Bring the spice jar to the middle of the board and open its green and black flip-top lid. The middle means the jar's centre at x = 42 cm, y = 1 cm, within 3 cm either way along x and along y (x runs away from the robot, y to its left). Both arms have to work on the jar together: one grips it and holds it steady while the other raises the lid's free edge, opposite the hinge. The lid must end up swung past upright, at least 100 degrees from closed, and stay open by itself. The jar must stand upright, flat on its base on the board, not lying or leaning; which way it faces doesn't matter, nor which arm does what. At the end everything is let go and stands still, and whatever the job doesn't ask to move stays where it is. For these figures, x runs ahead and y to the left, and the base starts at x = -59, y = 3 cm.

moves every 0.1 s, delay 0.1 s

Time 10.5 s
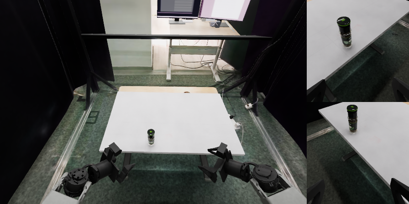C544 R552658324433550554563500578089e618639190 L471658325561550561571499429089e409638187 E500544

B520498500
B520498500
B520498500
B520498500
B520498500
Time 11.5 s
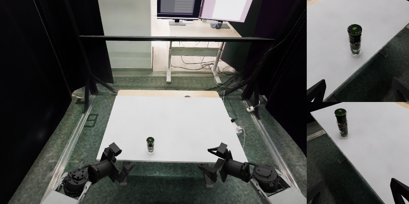C544 R552659325433550554563500578089e619640191 L471659326561550561571499429089e410640188 E500544

B515498500
B510498500
B506499500
hold
hold
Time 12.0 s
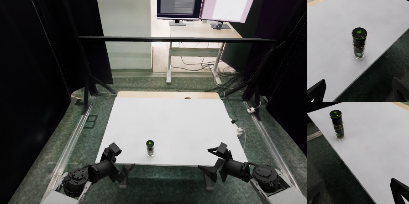C545 R554660326433550554563500578089e621642192 L473661327561550561571499430089e411641189 E500544

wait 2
L505497500500504499500
L511495501501507498500
L519491504502512496500
L523489506502516495500
L525487507503517494500
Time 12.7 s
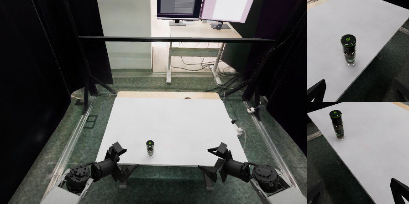C544 R553656325432550554563500578089e620637192 L477655325569548555564497423089e409637191 E500544

L523485509504516494500
L524486507503517494500
L526487506503517495500
L525486508503517495500
L525485509503517494500
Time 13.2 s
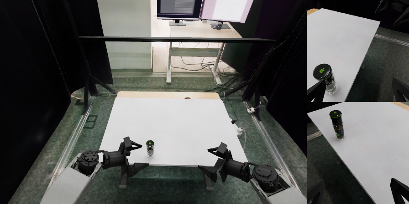C544 R553656325432550554563500578089e620637192 L492649326589536529533494406089e407638209 E500544

L525485509503517494500
L524485510504516494500
L527485508503516493500
L528485508503516493500
L528484508503517493500
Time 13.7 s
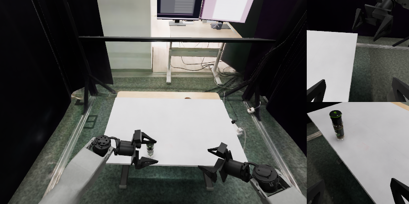C544 R553656325432550554563500578089e620637192 L505644327597526501502496400089e411639227 E500544

L528483509503517493500
L528483509503516493500
L529484508503517493500
L530485507503517493500
L530484508503517493500
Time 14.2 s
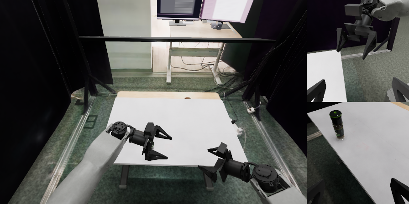C544 R553656325432550554563500578089e620637192 L518639328595515471471501404089e422639245 E500544

L530483508503517493500e522488545
L530484508503517493500e519483547
L523486507503514495500
L517486510502510495500
L513489506501507496500e504485525
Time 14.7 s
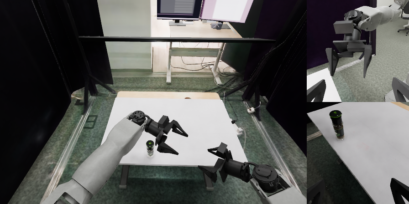C544 R553656325432550554563500578089e620637192 L530634329584507447446508416089e432635263 E500544

L511494502501505498500e494484521
L502500502
L495495508
L497498504
hold
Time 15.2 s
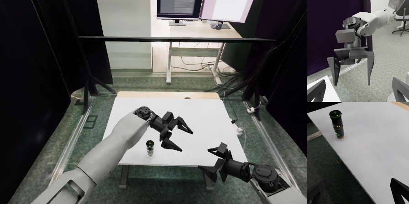C544 R553656325432550554563500578089e620637192 L533631330581505442442511419089e433631270 E500544

hold
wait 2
L489500503500497501500
L478499506499493501500
L458501511499488503500
L444505513498485505500e443486481
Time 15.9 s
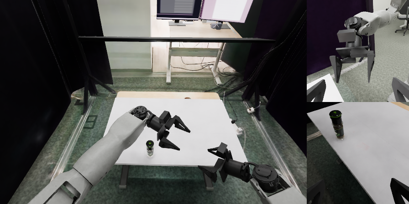C544 R553656325432550554563500578089e620637192 L529630332584506446446512417089e428630268 E500544

L438510513497484506500e439483477
L435510514497483506500e442483474
L434513514498482505500e449486469
L435519512497482505500
L443529508497483505500
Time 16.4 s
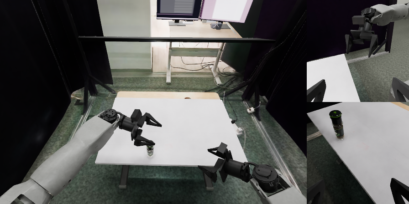C544 R553656325432550554563500578089e620637192 L501633340595511471471506405089e405624258 E500544

L449535507497484505500
L459543505497485505500
L465549505497484505500
L477556504497484504500
L487560502497485504500
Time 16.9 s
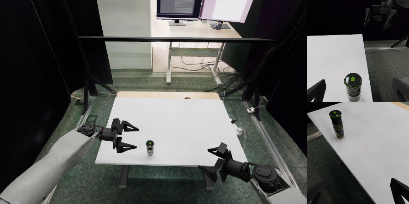C544 R553656325432550554563500578089e620637192 L482649345599516496496501400089e395622246 E500544

L497550500498488503500
L504539498498491502500e514516485
L506523499499494501500e512513490
L505515501499495500500
L503507500
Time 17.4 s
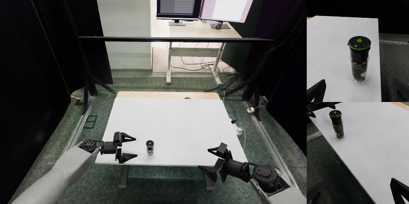C544 R553656325432550554563500578089e620637192 L479671346596522515516499401089e398628238 E500544

L500502501
L500499501
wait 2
L510507503500500497492
L519513504501500494492
L533517506501500491494
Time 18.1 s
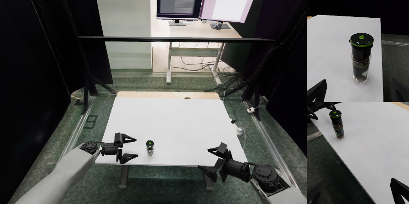C544 R553656325432550554563500578089e620637192 L480674347596521518518499402084e401630238 E500544

L543517505501500490500
L540509506502500491500
L532504506502500492500
L519500505501500495492
L510499506500500497492
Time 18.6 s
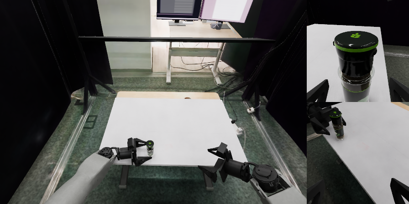C544 R553656325432550554563500578089e620637192 L496681347598508517517499402081e414637241 E500544

L504498503500500499485
L501498502501500499485
L501498501501500500485
L501499501500500500485
L501499500500500500485
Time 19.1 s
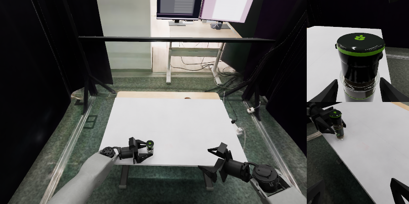C544 R553656325432550554563500578089e620637192 L498681348598505518518499402053e417638242 E500544

L501499500500500500485
L501499500500500500485
L500499501500500500485
L500499501500500500492
L501499500500500500492
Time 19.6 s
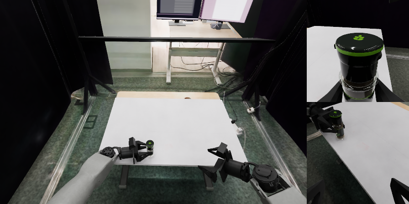C544 R553656325432550554563500578089e620637192 L498681348598505518518499402042e417638242 E500544

L501496500500500500492
L500492500
L500489500
L498488500
L496492501
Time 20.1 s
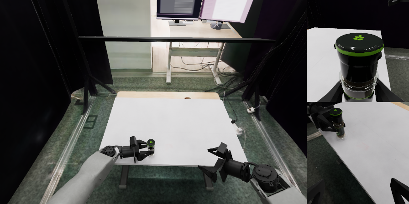C544 R553656325432550554563500578089e620637192 L499679348598506517517499401042e416638242 E500544

L496496501
L497500500
hold
hold
L498500500
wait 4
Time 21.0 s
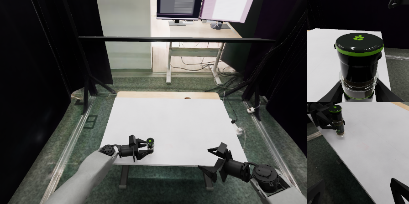C544 R553656325432550554563500578089e620638192 L498677349598505518518499402042e415637242 E500544

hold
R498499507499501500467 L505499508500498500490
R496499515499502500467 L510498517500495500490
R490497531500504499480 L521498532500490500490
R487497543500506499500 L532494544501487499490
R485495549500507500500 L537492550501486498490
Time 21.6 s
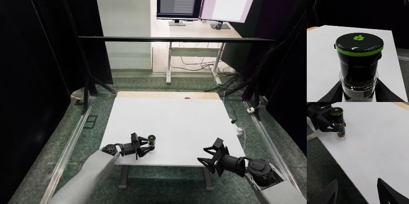C544 R550656332435552556565501576054e617640199 L501679357596507528528498404042e419638244 E500544

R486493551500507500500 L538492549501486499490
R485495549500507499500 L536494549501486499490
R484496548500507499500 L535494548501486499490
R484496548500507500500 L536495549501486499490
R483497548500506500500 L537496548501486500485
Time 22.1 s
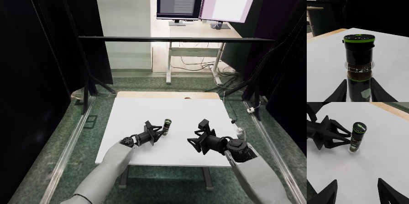C544 R544656355443553563574501567055e604646218 L516678381585506553553498415031e437641254 E500544

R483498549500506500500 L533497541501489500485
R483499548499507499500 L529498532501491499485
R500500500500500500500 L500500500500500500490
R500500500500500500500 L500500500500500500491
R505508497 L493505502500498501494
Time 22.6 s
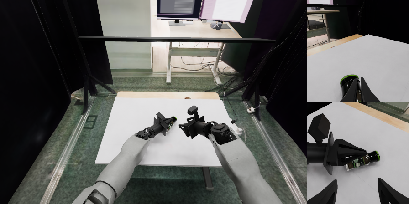C544 R537655371448553566579500562055e593647233 L526675395577504564564498423003e452639263 E500544

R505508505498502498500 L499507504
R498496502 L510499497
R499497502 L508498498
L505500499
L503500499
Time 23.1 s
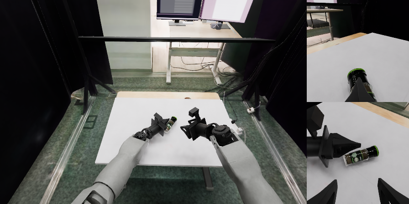C544 R539657371449555566579500561055e594647232 L523677396575505566567498425000e451639262 E500544

L503499499
L503499500
hold
hold
hold
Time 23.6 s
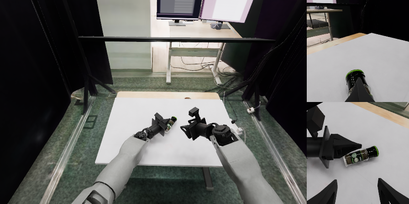C544 R539657371449555566579500561055e594647232 L524677396575505566566498425000e451639263 E500544

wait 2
R501499499 L499500500497500503500
R503499498 L499498500494499505500
R505500496500499501500 L498494500491497509500
R506500494500498501500 L496494499488496511500
R510502494500498500500 L495495498487497512540
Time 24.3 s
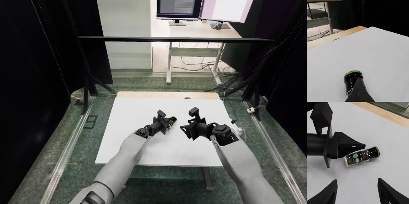C544 R539656370448555565579501562055e595647232 L526675397573518566568496427000e449639262 E500544

R510502494 L496496498487497512540
R509500494500498500500 L498494499487496513540
R507500494 L497492500487496513540
R508500494501498500500 L499487502488497512540
R509500494 L498488502488497512535
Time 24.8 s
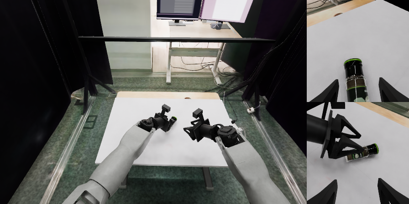C544 R543656368446555564577500564055e599646230 L525675395562550561573494432062e445638264 E500544

R509501493500498500500 L498490501488496512519
R509501494499498500500e515495497 L499490500488496512507
R508501494500498500500 L503490498487497512500
R509500495500498500500 L504490497487497511500
R508500494500498500500 L503491498488496511500
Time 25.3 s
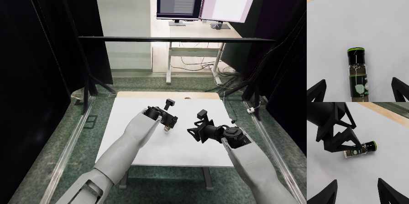C544 R547656366444554563575500567055e604645229 L524672393544575549578495438088e447633272 E500544

R507501493500498500500 L503494496488497512500
R508501493500498500500 L495500495485497515500e450418572
R509501494500498500500 L478501503483493520500e460403579
R508500495 L473502505482492520500e470397579
R506500495500499500500 L473503503481492521500e481396575
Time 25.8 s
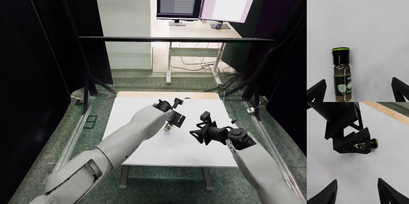C544 R550656363442554561572500569055e608644227 L531671390537584539578495438088e442621285 E500544

R503500496 L471507502482492520500e488405565
R502501497 L467505506485491519500e492414556
R502501498 L463502510488491517500e493427545
R501500499 L463497514492492514500e493441535
R501501499 L468494514495493510500e494456524
